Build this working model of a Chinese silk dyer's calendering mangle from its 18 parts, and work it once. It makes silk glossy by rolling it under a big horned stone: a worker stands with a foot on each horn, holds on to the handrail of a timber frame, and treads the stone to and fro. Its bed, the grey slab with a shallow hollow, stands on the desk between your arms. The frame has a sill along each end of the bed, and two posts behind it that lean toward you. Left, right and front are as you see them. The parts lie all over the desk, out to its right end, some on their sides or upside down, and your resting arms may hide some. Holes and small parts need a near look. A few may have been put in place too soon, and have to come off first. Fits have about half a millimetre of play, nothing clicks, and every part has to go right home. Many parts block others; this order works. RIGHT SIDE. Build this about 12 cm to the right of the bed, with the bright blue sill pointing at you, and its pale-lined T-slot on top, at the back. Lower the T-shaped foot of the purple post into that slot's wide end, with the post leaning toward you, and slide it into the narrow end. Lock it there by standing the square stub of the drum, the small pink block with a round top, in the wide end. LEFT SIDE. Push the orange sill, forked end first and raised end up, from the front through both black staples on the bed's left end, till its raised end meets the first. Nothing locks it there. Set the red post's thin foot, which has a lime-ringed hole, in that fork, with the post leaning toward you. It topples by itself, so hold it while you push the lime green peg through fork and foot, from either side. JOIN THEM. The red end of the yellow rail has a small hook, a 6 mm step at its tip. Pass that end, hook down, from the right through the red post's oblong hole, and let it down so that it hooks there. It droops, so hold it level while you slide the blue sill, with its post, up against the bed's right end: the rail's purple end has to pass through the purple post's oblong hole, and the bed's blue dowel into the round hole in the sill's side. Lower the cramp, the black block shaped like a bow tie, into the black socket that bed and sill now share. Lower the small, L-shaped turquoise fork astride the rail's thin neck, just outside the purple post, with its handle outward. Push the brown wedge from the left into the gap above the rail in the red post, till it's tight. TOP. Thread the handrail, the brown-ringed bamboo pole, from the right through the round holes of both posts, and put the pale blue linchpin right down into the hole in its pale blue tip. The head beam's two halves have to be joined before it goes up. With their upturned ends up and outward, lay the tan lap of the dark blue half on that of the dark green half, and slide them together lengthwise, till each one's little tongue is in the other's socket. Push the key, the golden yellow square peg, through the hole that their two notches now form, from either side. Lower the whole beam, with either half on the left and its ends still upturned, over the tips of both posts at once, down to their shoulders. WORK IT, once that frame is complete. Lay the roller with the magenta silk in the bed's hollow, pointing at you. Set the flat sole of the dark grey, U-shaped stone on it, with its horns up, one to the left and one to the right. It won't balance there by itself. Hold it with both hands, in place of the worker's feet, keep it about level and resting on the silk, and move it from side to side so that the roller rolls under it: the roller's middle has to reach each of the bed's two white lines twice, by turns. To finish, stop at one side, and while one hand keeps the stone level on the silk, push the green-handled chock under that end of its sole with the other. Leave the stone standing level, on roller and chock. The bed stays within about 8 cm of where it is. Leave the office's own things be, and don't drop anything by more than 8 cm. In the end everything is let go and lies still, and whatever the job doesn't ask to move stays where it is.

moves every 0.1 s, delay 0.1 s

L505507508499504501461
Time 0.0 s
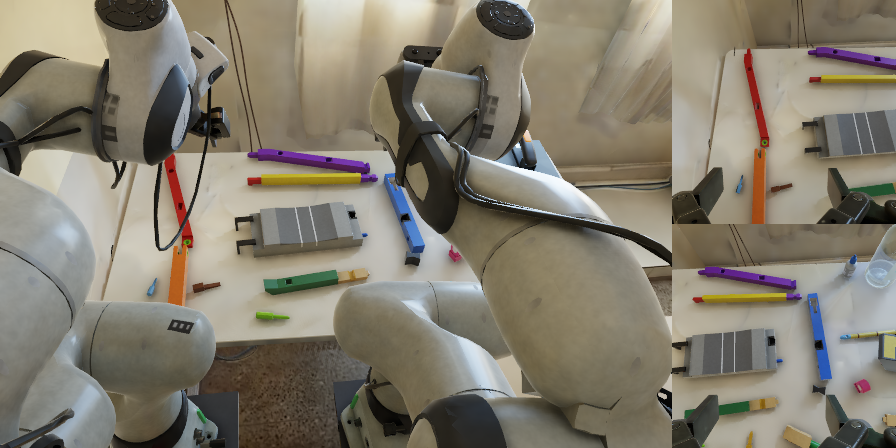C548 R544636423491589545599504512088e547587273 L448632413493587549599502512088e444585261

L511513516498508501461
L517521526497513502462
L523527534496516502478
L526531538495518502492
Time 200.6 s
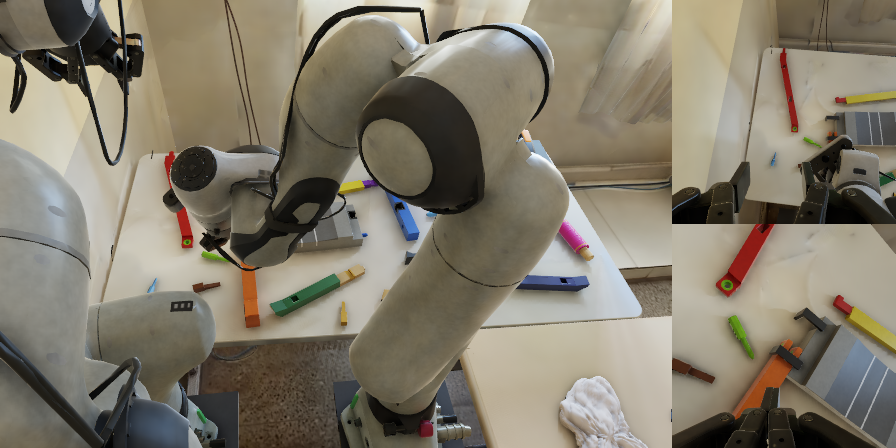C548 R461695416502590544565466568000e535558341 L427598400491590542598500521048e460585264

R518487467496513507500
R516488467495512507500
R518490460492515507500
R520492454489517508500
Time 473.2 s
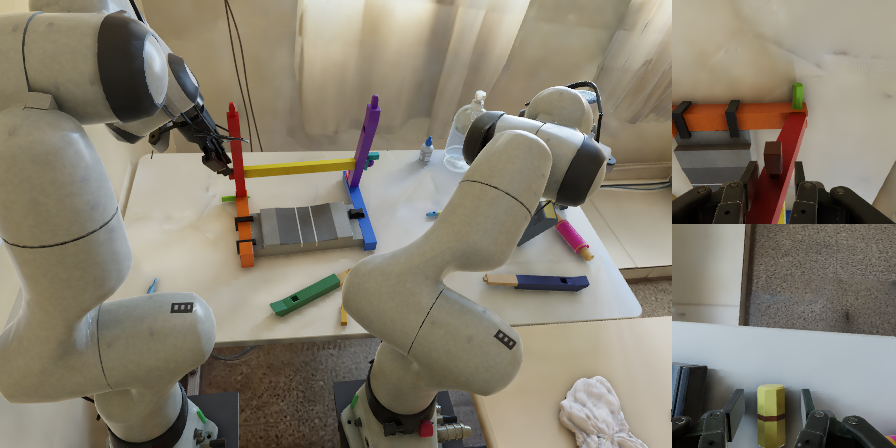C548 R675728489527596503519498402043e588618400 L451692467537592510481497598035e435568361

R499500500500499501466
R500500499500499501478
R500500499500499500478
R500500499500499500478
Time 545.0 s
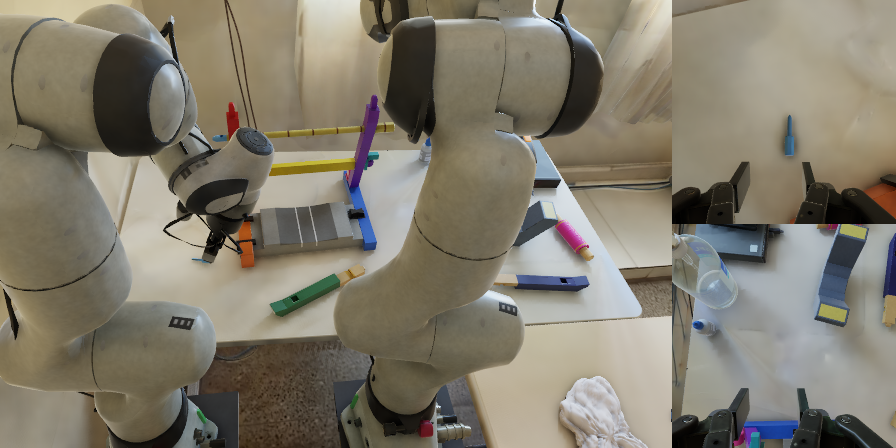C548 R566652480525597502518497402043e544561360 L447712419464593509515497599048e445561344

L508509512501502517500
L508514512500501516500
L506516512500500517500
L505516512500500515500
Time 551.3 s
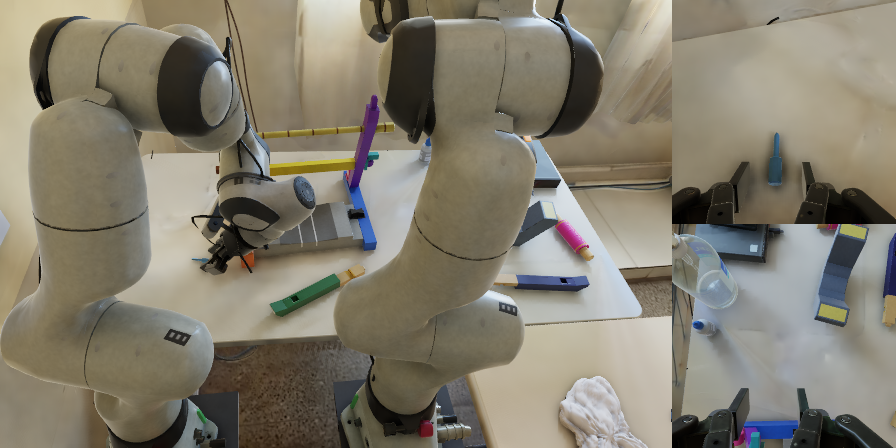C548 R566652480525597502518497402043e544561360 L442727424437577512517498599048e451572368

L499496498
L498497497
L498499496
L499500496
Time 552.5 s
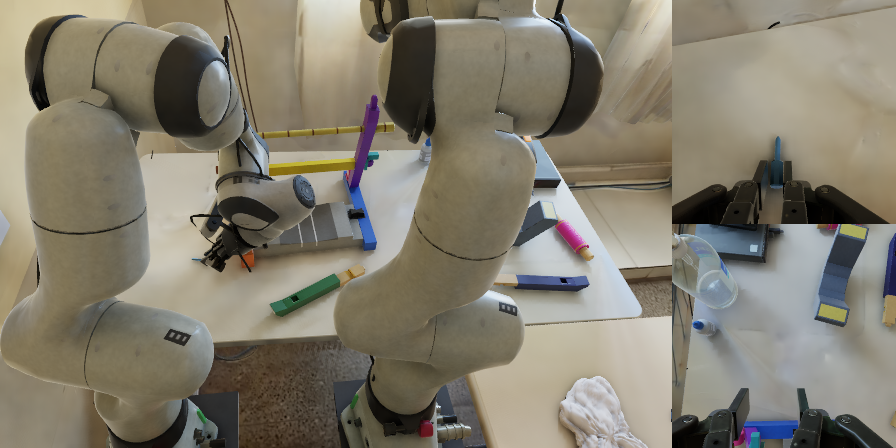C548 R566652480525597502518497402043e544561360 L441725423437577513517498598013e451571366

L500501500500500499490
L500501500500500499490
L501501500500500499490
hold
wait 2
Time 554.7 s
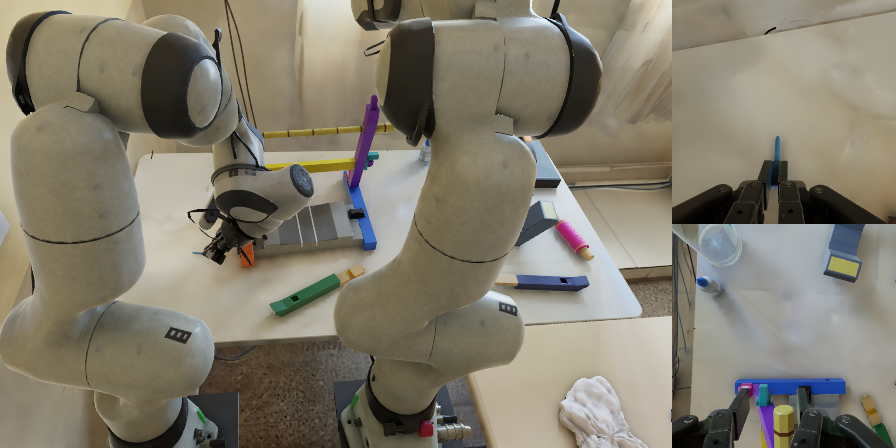C548 R551652479509600502519500402043e543561359 L442719425440579513517496599010e449568360

R467500484499500509500 L506463497502492486490
R480500486500500505500 L505460499503491484490
R491500488 L508459498503489482490
R496500490 L509462499502489482490
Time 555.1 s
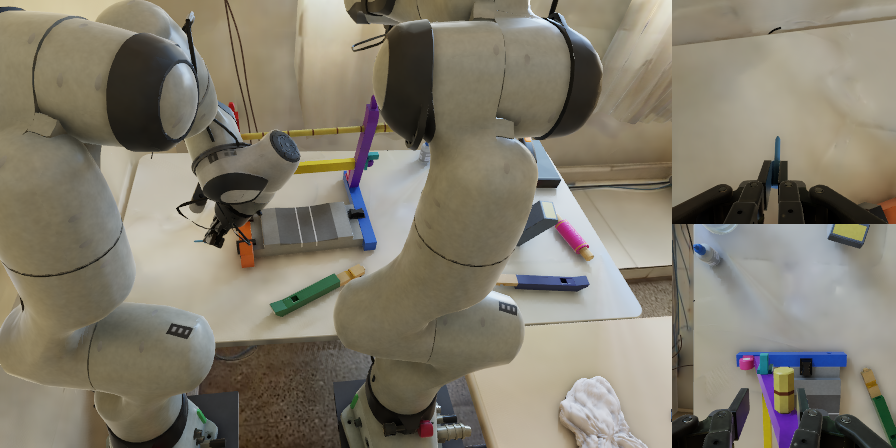C548 R543651477500600501520501402043e543561357 L444709426452587511508492599010e447562347

R498500491 L506464501503491485490
R498501492 L504468502503492487490
R498501492 L505472501502492487490
R498501493 L504466504503491484490
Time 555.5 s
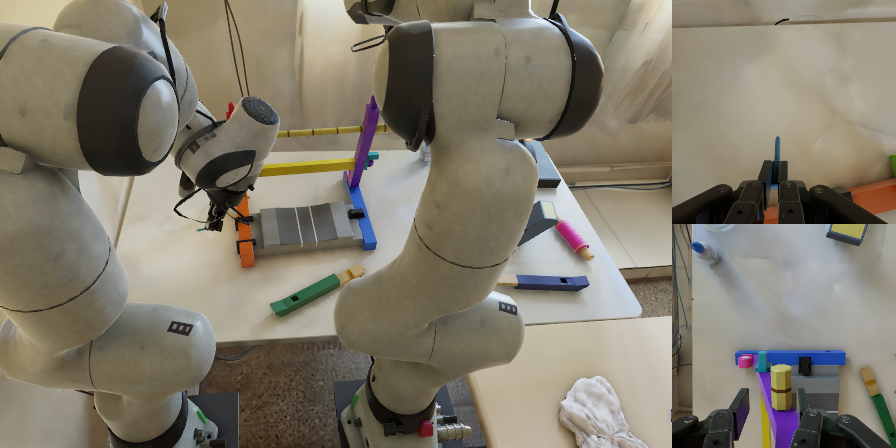C548 R542651476500600501519501402043e543560356 L446699427465593510498488599010e445559335

R499500496 L502459507505490482490
L501461507505491484490
L500457507506491485490
R501501502 L502456507506491484490
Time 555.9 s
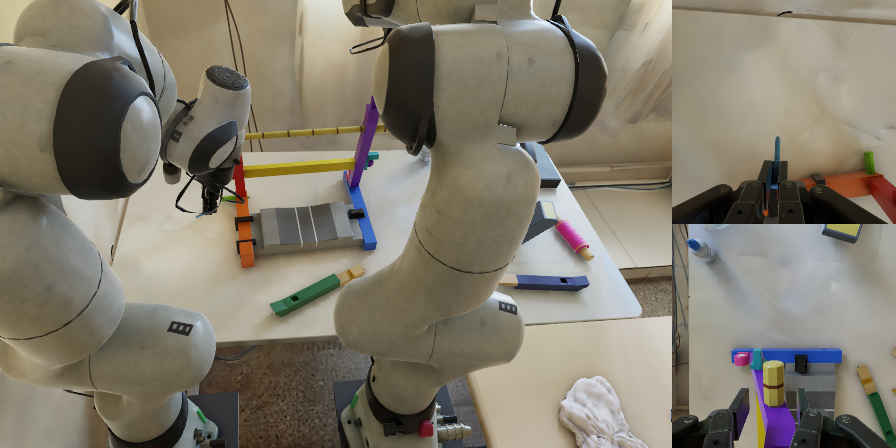C548 R542651474500600501520501402043e542560354 L445688430478597512487485598010e443558326

R501501502 L505459507506492484490
R500501502 L505457507505491483490
L506455508505491482490
L506457507504492482490
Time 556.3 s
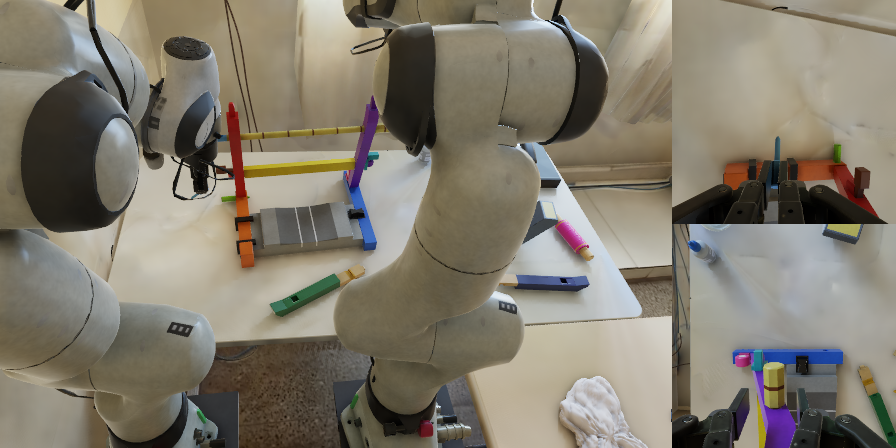C548 R542651474500600502519502402043e543560354 L443677434490598519476479595010e441558316

L507454509503492482490
L507452511503492481490
L509455512502493481490
L509453514503493480490
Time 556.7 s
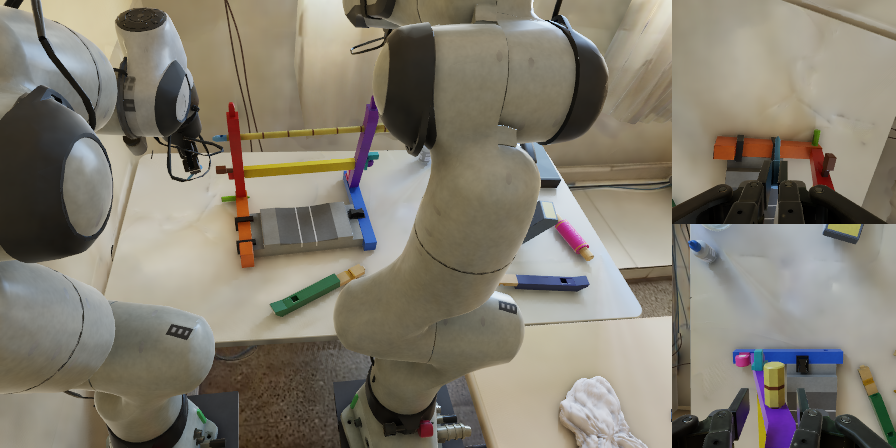C548 R542651475500600502519502402043e543560354 L441664436503597525464477590010e438559309

L509452515503492478490
L510458513502494480490
L514463516503494478490
L519468520504493476490
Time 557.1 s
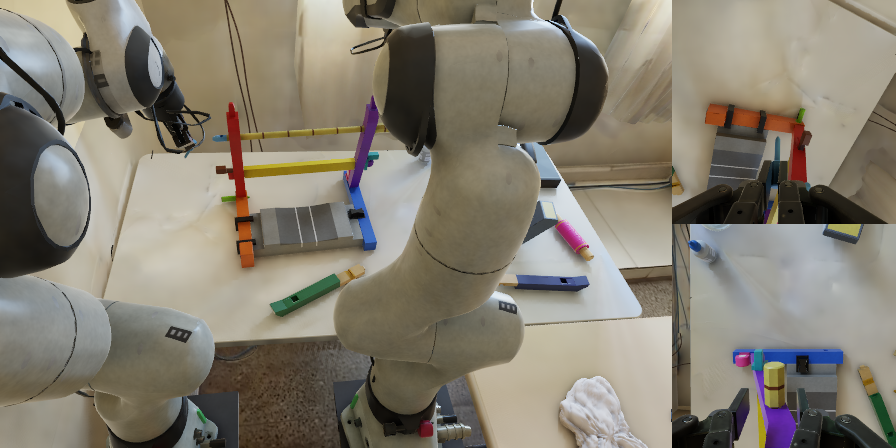C548 R542651475500600502519502402043e543560354 L439652440516594531452480586010e435560305

L524476524505493473490
L526482528506493472490
L526488529507494474490
L524494528506495477490
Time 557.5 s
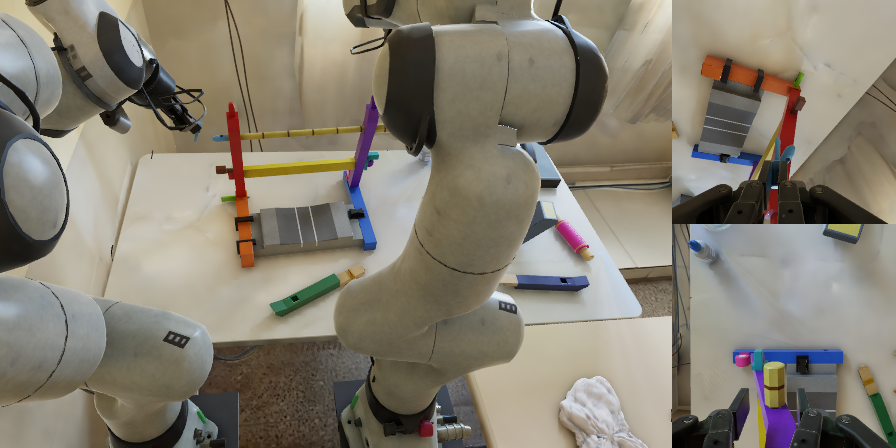C548 R542651475500600502519502402043e543560354 L443646445535585540441487580010e431560305

L521499526504496481490
L517502521502497486490
L514505519501498489490
L513507517501499491490
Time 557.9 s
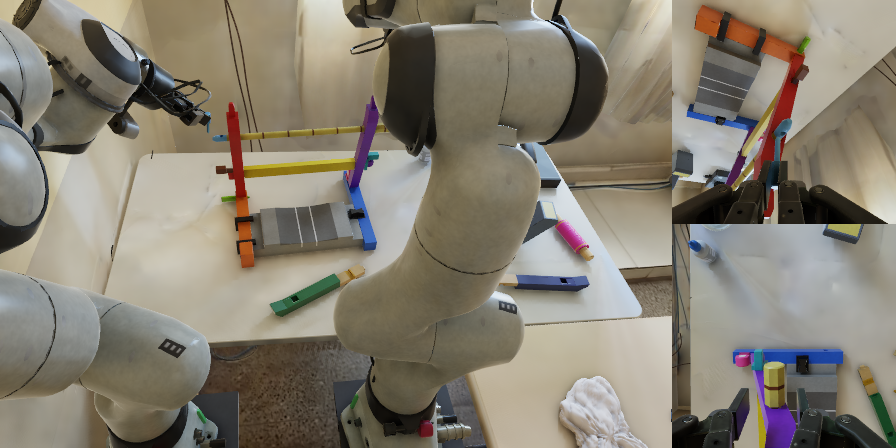C548 R542651475500600502519502402043e543560354 L447644450547576546436493577010e427560307

L512509517501499492490
L511510516500499493490
L511510516500499493490
L511509516500499494490
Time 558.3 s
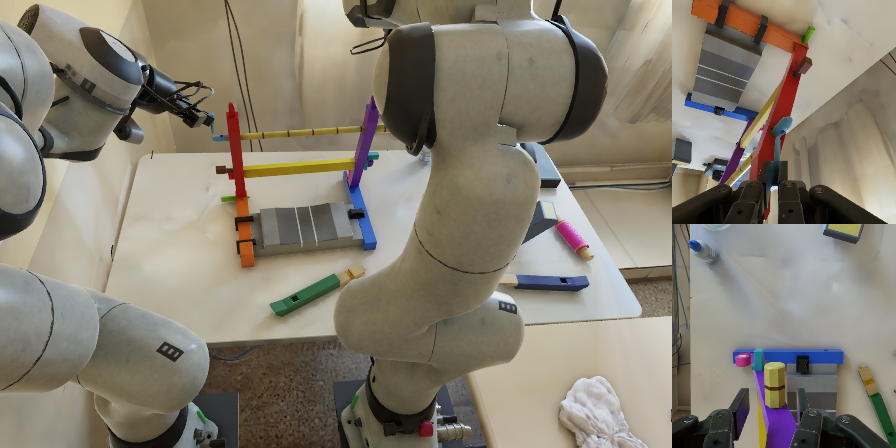C548 R542651475500600502519502402043e543560354 L448646451550572548435496576010e426560309

L510507515500500495490
L509505513500500496490
L508502512
L507501512
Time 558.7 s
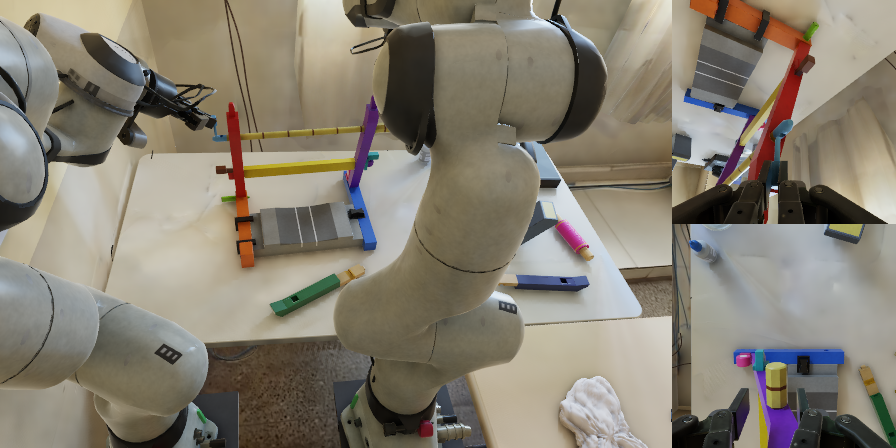C548 R542651475500600502519502402043e543560355 L449648452552570548434497575010e426560311

L508500512
L508500512
L506501511
L503500510
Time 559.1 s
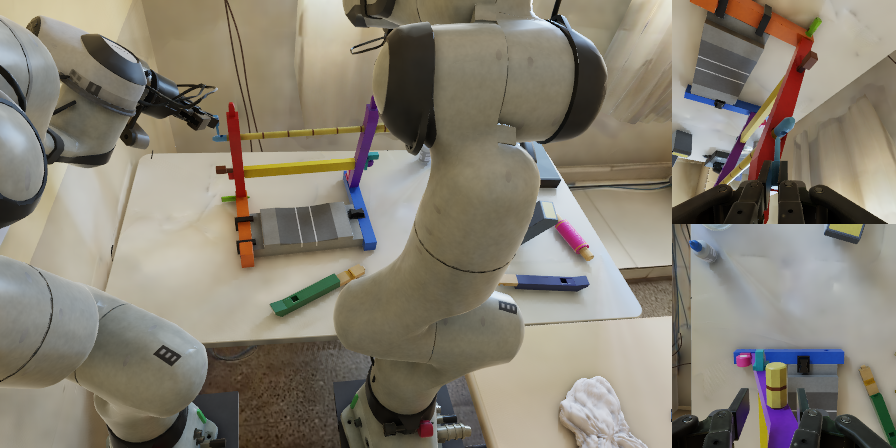C548 R542651475500600502519502402043e543560355 L450648453554569548434498575010e425560312

L501500508
L500499505
hold
L500499498
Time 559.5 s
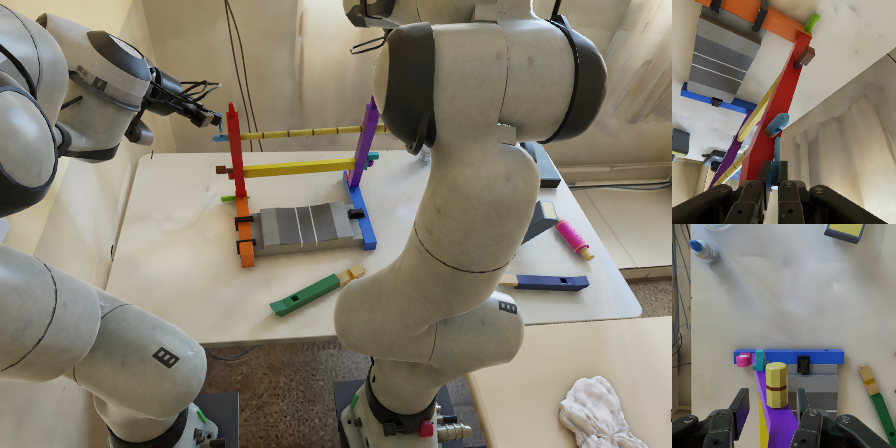C548 R542651475500600502519502402043e543560355 L451649456553569548434499575010e426559315

L500499497
L500499496
L501499496
L501499496
L501499496
L501499497
L500498497
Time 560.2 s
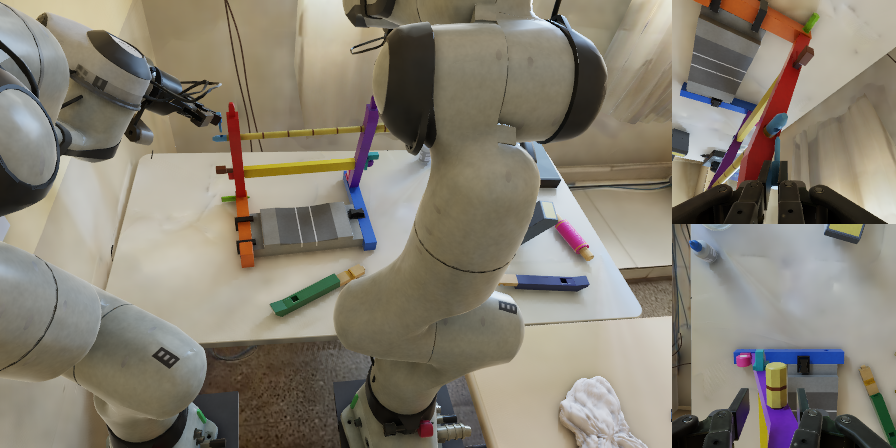C548 R542651475500600502519502402043e543560355 L451649456553569548434499575010e426559316

L500498497
L500498497
L500498497
L500498497
L500498497
L500499497
L499499497
L500500498
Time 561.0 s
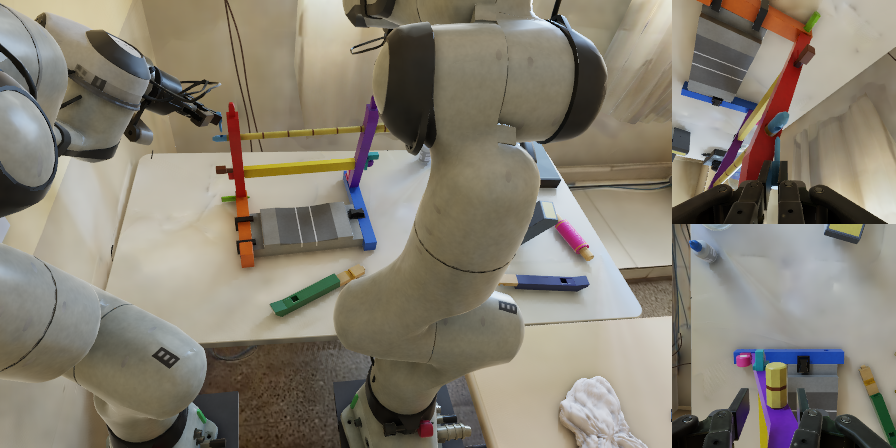C548 R542651475500600502519502402043e543560355 L451648456554569548434499575010e426559315

hold
hold
hold
hold
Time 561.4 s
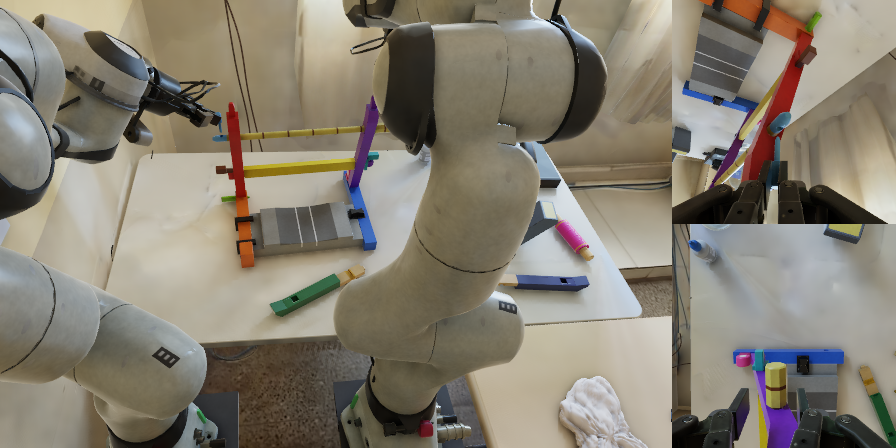C548 R542651475500600502519502402043e543560355 L451648455554569548434499575010e426559314

hold
R501510500
R501519500
R501526501
R501526503500500500500
R501525504
R501521504
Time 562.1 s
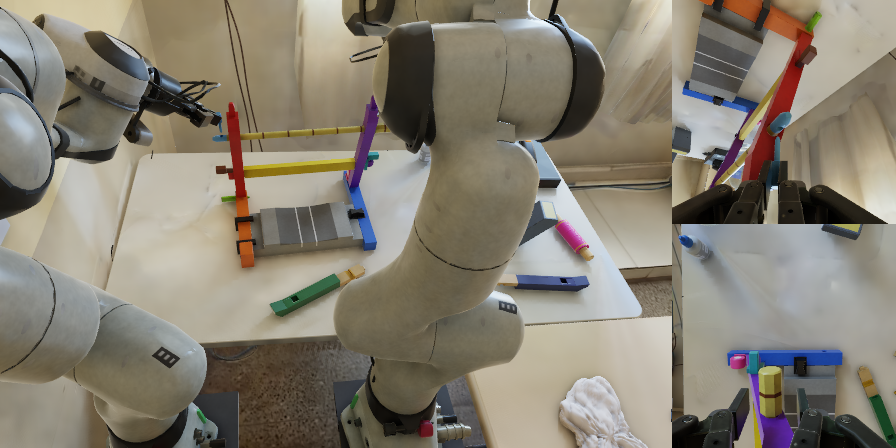C548 R542656474500600500519500402043e543560356 L451648455554569548434499575010e426559314

R501518504
R501516504
R501515504
R501512504
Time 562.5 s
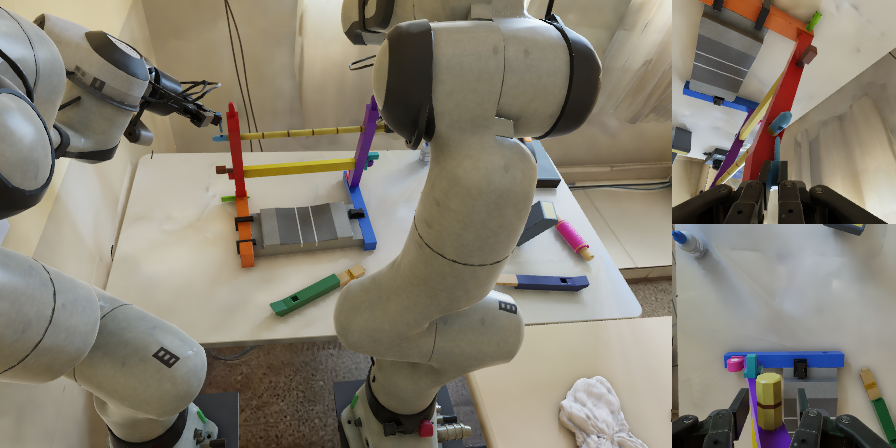C548 R542661474499600499519500402043e543561357 L451648455554569548434499575010e426559314

R501512504
R501513504
R501512504
R501510503
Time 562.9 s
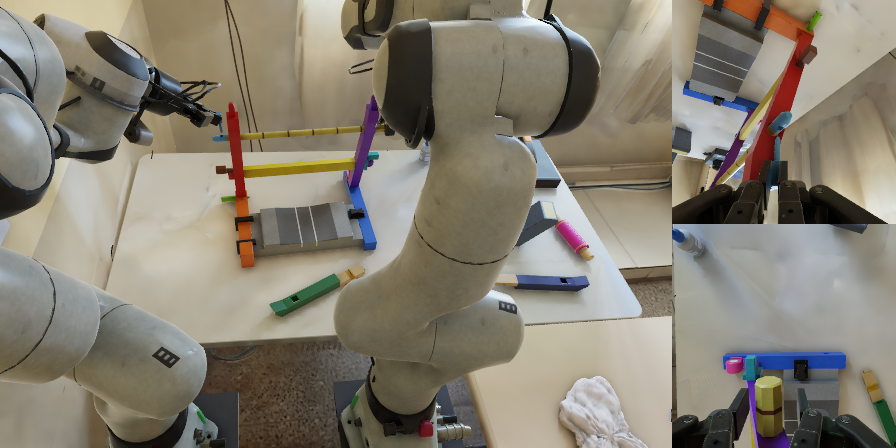C548 R542663474499600499519500402043e543561358 L451648455554569548434499575010e426559314

R501508503
R501506503
R501505504
R501505504
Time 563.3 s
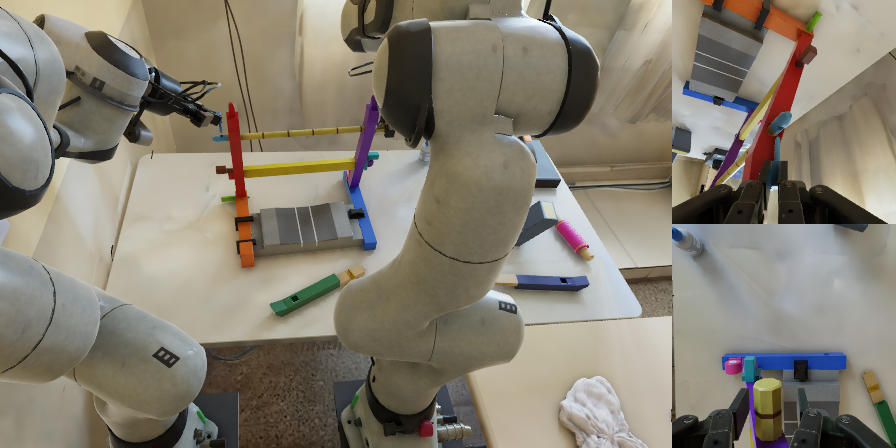C548 R542664474499600500519500402043e543561358 L451648455554569548434499575010e426559314

R501505503
R501504501
R501502501
hold
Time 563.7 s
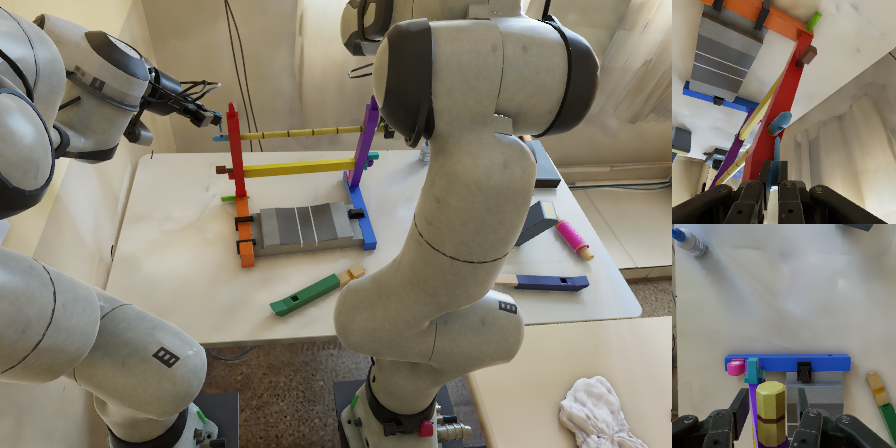C548 R542665475499600501519501402043e543561359 L451648455554569548434499575010e426559314

hold
hold
R501499500500499500460
R501499500500499500460
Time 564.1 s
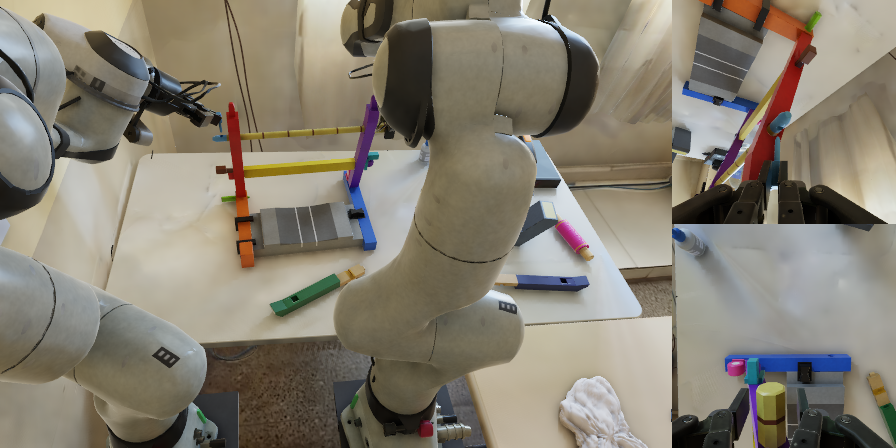C548 R542665475499600501519501402042e543561359 L451648455554569548434499575010e426559314

R501499500500499500460
R500499500500499500475
R500499500500499500478
R500499500500499500478
